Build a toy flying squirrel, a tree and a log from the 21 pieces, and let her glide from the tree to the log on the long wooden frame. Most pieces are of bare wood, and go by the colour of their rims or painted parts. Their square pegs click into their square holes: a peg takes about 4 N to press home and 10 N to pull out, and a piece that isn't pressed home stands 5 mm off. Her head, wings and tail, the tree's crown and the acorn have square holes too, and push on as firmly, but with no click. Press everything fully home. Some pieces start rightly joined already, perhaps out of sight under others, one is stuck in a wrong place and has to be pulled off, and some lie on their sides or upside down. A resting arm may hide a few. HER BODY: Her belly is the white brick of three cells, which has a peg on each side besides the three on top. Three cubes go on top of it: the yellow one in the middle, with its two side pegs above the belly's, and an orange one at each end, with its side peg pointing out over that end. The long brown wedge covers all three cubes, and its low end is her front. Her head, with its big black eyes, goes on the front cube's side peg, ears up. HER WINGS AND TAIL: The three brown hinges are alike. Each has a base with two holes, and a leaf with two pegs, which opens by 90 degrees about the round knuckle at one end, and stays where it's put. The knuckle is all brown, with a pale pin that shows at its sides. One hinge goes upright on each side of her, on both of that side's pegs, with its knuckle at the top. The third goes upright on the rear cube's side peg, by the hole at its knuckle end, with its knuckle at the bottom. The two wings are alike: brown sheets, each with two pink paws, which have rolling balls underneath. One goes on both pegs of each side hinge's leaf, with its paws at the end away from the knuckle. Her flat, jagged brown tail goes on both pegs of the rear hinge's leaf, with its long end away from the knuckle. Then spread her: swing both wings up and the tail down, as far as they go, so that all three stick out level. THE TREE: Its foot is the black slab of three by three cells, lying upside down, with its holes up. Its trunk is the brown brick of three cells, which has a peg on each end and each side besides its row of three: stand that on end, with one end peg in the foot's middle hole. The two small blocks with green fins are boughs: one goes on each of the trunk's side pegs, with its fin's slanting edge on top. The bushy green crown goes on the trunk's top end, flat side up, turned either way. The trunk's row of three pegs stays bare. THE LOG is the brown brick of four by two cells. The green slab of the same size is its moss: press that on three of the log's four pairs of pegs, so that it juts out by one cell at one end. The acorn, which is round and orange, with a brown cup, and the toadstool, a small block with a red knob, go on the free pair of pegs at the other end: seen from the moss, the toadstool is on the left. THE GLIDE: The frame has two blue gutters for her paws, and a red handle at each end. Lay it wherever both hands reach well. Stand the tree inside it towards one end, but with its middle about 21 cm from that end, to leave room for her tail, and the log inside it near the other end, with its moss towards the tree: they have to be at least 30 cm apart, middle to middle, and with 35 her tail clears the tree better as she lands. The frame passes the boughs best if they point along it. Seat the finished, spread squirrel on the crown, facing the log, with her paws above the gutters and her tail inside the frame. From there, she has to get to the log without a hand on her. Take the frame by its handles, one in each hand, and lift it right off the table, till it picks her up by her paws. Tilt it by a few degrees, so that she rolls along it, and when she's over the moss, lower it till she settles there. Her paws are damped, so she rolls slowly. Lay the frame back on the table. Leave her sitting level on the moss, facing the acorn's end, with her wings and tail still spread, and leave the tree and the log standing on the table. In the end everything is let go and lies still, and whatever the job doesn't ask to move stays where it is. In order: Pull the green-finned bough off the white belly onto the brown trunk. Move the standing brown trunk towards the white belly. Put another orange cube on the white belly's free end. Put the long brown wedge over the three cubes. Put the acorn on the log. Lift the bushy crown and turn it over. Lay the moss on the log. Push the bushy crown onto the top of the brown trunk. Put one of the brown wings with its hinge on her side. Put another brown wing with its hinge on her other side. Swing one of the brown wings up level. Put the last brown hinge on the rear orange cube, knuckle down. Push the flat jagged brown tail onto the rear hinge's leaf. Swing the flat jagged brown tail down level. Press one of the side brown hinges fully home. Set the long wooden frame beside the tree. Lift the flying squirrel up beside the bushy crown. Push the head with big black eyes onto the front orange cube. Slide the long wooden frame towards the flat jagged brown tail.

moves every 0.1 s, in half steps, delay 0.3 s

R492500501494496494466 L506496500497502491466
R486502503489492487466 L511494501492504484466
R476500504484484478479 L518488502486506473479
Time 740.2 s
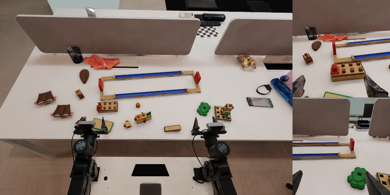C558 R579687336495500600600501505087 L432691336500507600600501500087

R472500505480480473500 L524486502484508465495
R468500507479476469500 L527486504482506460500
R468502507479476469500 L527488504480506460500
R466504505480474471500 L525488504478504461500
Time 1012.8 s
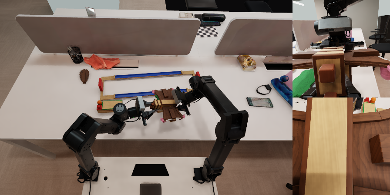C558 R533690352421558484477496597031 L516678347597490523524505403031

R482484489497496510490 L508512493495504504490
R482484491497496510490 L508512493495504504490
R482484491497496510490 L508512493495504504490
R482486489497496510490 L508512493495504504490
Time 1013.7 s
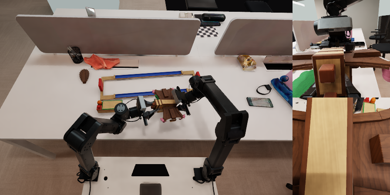C558 R533690352421558483477496597031 L517678347597490523524505403031

R501502502
hold
hold
hold
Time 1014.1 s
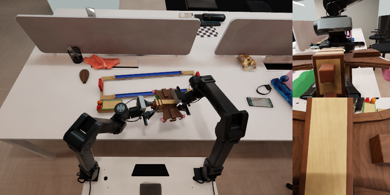C558 R533690352421558483476496597031 L517678347597490523523505403031

hold
L499502498500500500523
L500500500500500500523
L500500500500500500519
R504504501 L498494501
R504504501 L482494498
R504504501 L466498495
R503502501 L445496493
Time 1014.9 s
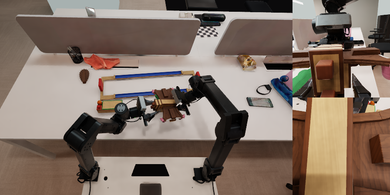C558 R533689352420558483476495597031 L517679346597491522522504403052

L432492492505498496500
L437486519501490497500
L449480547497484499500
L464484548496484499500
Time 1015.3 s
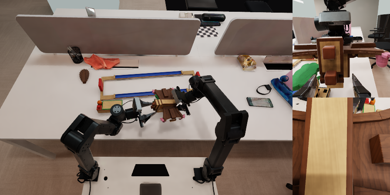C558 R533689352420558483476495597031 L508681345597491523523503403052

L472488554494482502500
L474488566494480502500
L470486578492476503500
L480492551494482502500
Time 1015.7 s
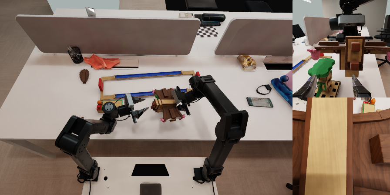C558 R533689352420558483476496597031 L501679352595492530531501405052

L477496550494482502500
L471494563492480503500
L463492576492474503500
L475496551494482502500
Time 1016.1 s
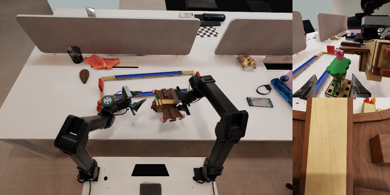C558 R533690352420558483476496597031 L497678364591496542542496409052

L472498548495482504500
L463496557493480504500
L453496571493474504500
L467498547495482504500
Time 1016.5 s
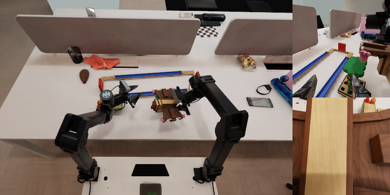C558 R533690352420558483476496597031 L492677374586500551551493414052

L466500543495482504500
L457498553493480504500
L444498566491474505500
L460498543495482504500
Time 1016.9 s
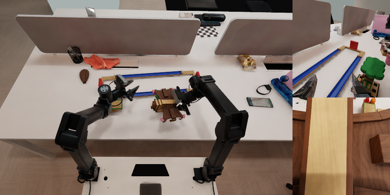C558 R533690352420558483476495597031 L486678384579505561562489422052

L460502539495484504500
L452502546493480504500
L439502557491474505500
L456500538495482504500
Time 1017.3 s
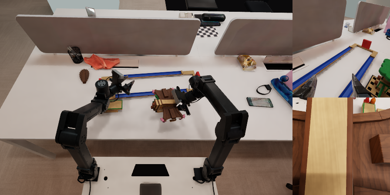C558 R533690352420558483476495597031 L478679393571511570570486430052

L455502535494484506500
L446502540492480507500
L432506549492476507500
L452506533496482506500
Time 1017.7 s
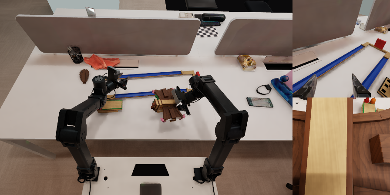C558 R533690352420558483476495597031 L469680401562518576578484440052

L453506529494484506500
L443504532492482507500
L427508540490476508500
L450508526493482504500
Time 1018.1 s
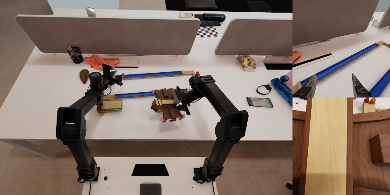C558 R533690352420558483476495597031 L460682407553524582585484450052

L452510521493484504500
L441508525492482507500
L422512531490476508500
L446508521494482506500
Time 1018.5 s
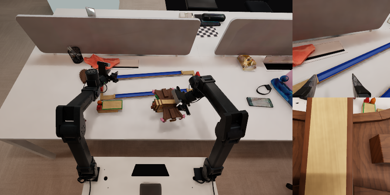C558 R533690352420558483476496597031 L450685413542532585591484461052

L450510515492486507500
L440512516490484508500
L422516520488478508500
L443512513494484506500
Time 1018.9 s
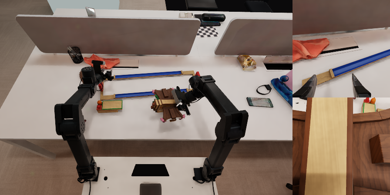C558 R533690352421558483476496597031 L440689417531540586595484473052

L448512509494486506500
L438514511490484508500
L421520510486478509500
L442514505492484507500
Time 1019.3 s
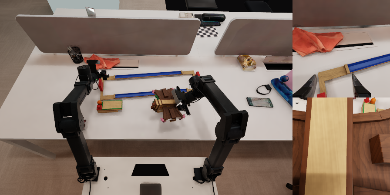C558 R533690352421558483476496597031 L429693419521547586598486483052

L448514503492486507500
L440516504490486508500
L422524501486480509500
L441516499492486507500
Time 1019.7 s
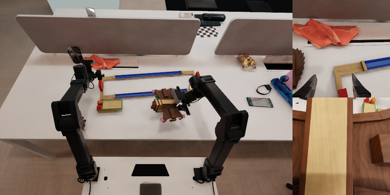C558 R533690352421558483476496597031 L418697420511554583599488494052

L449518499492488507500
L442520499490486508500
L430528494486482509500
L445520493490486508500
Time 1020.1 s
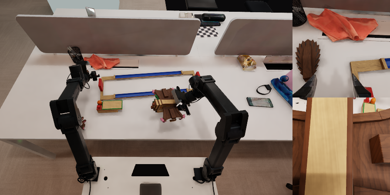C558 R533690352421558483476496597031 L407702420502561579600492504052

L457518498492490507500
L465518503493492504500
L463522504493492504500
L465520502494492506500
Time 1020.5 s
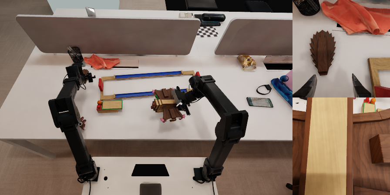C558 R533690352421558483476496597031 L398708419494567574599495513052

L469512502496494506500
L480502503
L485500505
L486500509
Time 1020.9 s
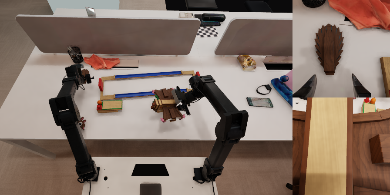C558 R533690352421558483476496597031 L393714419490571570599498517052

L487502511
L487502511
L485500512501498504500
L487498511
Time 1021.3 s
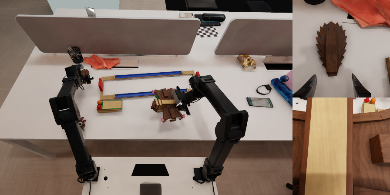C558 R533690352421558483476496597031 L392716420490572569599498517052

L489494506
L491494503
L491492503
L491490503
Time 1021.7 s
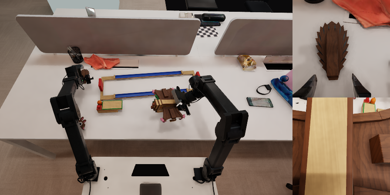C558 R533690352421558483476496597031 L391717421489572569599498517052

L490490501
L492490501
L494492502
L497492503
L499492503
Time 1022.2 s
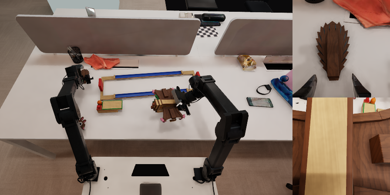C558 R533690352421558483476496597031 L390717421489572568598499517052

L499494503
L498496501
L500496500
hold
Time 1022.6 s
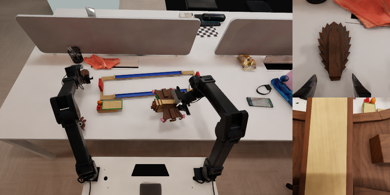C558 R533690352421558483476496597031 L390717421488572569598500518052

hold
hold
hold
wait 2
L496514514500498500492
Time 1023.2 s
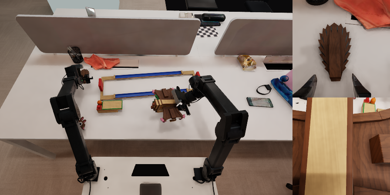C558 R533690352421558483476496597031 L390717421488571569598500518052

L494524525500498500492
L495528523500500500494
L499532515
L500526519
L500522519
L501518510
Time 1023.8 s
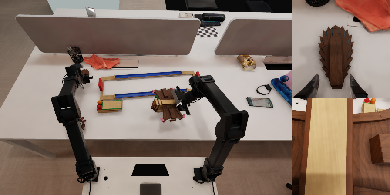C558 R533690352421558483476496597031 L388720425487571569598500518045

L501518508
L501518510
L502522512
L501522510
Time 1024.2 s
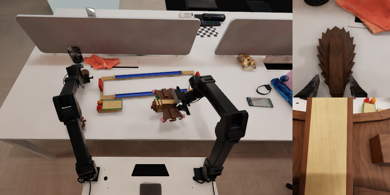C558 R533690352421558483476496597031 L388721428487570570598500518045

L503520508
L504518505
L505516502
L506514500
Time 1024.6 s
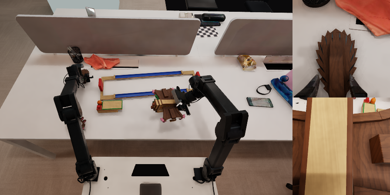C558 R533690352421558483476496597031 L387723430487570570598500518045

L506514498
L504514499
L504514499
L504510499
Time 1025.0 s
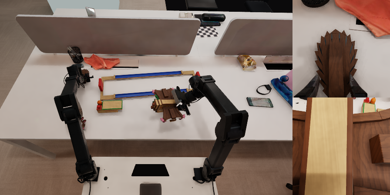C558 R533690352421558483476496597031 L387723430487570570598500518045

L502504499
hold
hold
hold
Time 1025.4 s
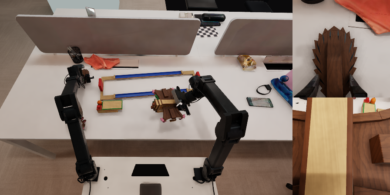C558 R533690352421558483476496597031 L388725430487571569598500518045

L500502500500498500460
L500502500500498500460
L500500500500500500470
L500500500500500500479
L500500500500500500479
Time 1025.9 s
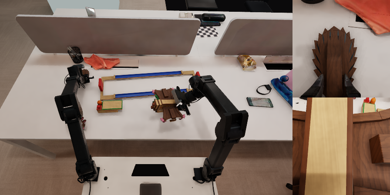C558 R533690352421558483476496597031 L388725430487571569598500518022

L500502500500500500479
R487490498493500504490 L502482499
R471480495488502508490 L503464501502502499490
R456466490479504513490 L515440506507504496490
R449456488472504518490 L525416512514504493490
R463464491478504516490 L522426514515504495490
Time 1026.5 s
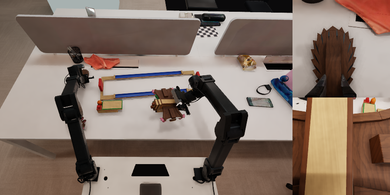C558 R532689352420558482476498597031 L388725429487572568598500518022

R469470490477504514490 L537436517518508492490
R467466490477504512490 L550442517523510488490
R464464489477502512490 L553438520527510486490
R469468490479502513490 L558430520531512485490
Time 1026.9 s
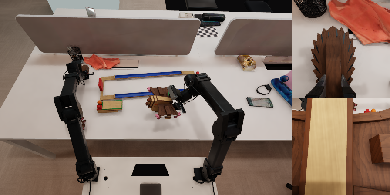C558 R525683350416549477478509597031 L392715431491568573599495516022

R476472491480502511490 L561428517530512483490
R478476493484502510490 L557432512528512484490
R485482494490502508490 L560430507529514486490
R491488499496502506490 L560428503528514484490
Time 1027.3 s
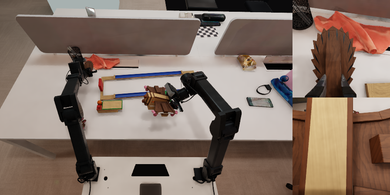C558 R519679349414542472478520596031 L402707434502557582598484508022

R496490501 L558430503526514485490
R496490499 L561430498526516485490
R496490499 L562430489526518485490
R496490499500500506490 L561430487527518486490
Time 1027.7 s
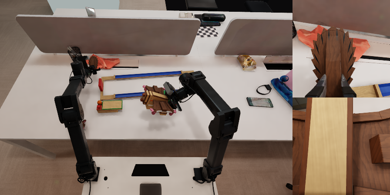C558 R518678348413540471479524595031 L412699434512546588597475500022

R497492499 L562428483527518486490
R497494499 L562430479526520485490
L563430474525520485490
L561430469525520487490
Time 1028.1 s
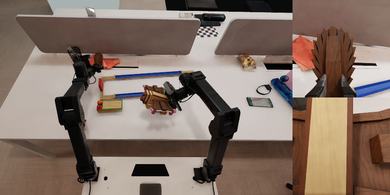C558 R518677348412538471479524595031 L424689432526530592593466485022

L562432464523522488490
L561434462523522488490
L540450474518514492490
L538452470516516492490
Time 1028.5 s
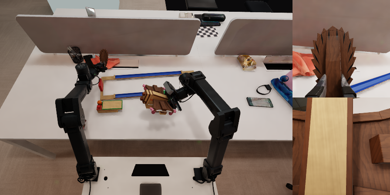C558 R517677348412538471479524595031 L435680427539517590587460470022

L543452460518518490490
L555444450520522489490
L543452464517516494490
L540454461517516494490
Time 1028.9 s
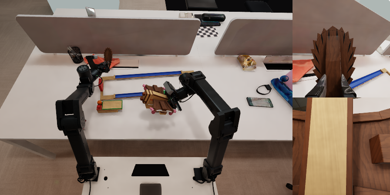C558 R517677348412538471479524595031 L443674421549507587580457459022

L540456450516518492490
L548452441518524492490
L538456457515518495490
L535462454513516495490
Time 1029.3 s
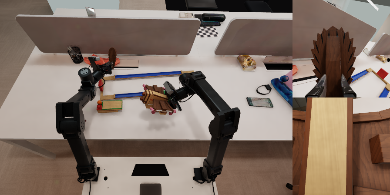C558 R517677348412538471479524595031 L451668414558497582573457447022

L536466443513518495490
L544460432517524494490
L532466451515516495490
L529470450513516495490
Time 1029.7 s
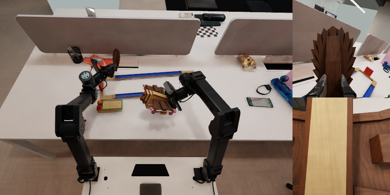C558 R517677348412538471479524595031 L458663405566490574565458436022

L532472438513518495490
L539468428516522497490
L529472448514516497490
L524476447512516498490
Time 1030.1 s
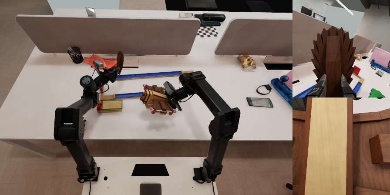C558 R517677348412538471479524595031 L464660397573484566557460428022

L527480436510518499490
L533476423515522499490
L523480444512516498490
L521484444510516499490
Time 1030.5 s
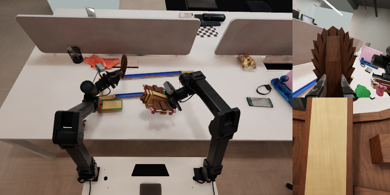C558 R517677348412538471479524595031 L470656385580478555546464419022

L522488433510518499490
L528486421513522500490
L519486443511514501490
L519492451509512501490
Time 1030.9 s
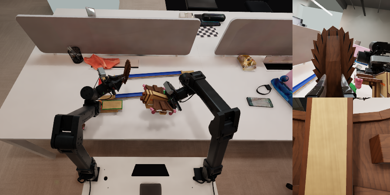C558 R517677348412538471479524595031 L474654375585475546537468413022

L521498455506510500490
L524500454507512502490
L519498462507510502490
L515498470506508500490
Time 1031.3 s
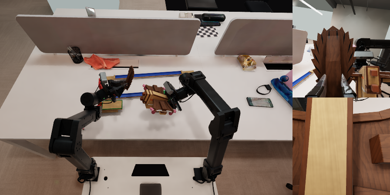C558 R517677348412538471479524595031 L479653363590473535528473408022

L509498478504504499490
L510498486
L512500492
L514502497502500499490
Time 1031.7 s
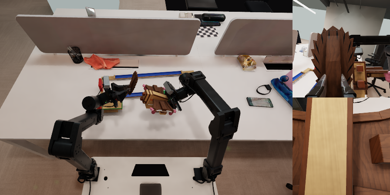C558 R517677348412538471479524595031 L482653358592473529523476406022

L513502500
L513502500
L511504502
L505504502
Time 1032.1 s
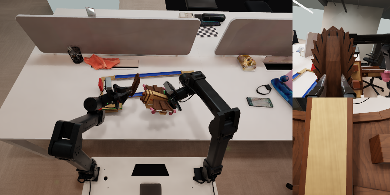C558 R517677348412538471479524595031 L484653356592473527521477405022

hold
L499500503
hold
L499500503
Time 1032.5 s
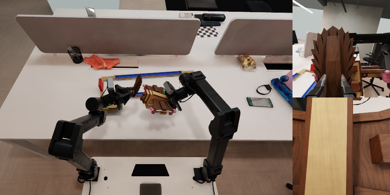C558 R517677348412538471479524595031 L486654356592473527521477405022

hold
hold
hold
hold
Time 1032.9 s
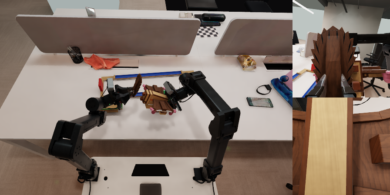C558 R517677348412538471479524595031 L486654356592472528522477405022

L510498486500502500490
L516496473
L517496471
L514498478
L511500483
